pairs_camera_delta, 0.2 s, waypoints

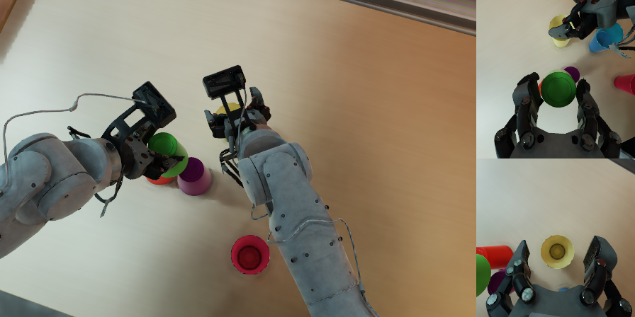R -16 -108 878, -31 -54 78, 92 -37 11, 96. L -133 -21 796, 47 -19 86, 67 71 -22, 59. Camera 939, 0 -29 -96

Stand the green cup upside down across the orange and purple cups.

R: position x=+0 y=+6 z=+19 rotation rx=-0.1 ry=+0.2 rz=-0.2 grip=+1 | L: position x=+0 y=+4 z=+11 rotation rx=-0.1 ry=+0.0 rz=-0.1 grip=-41
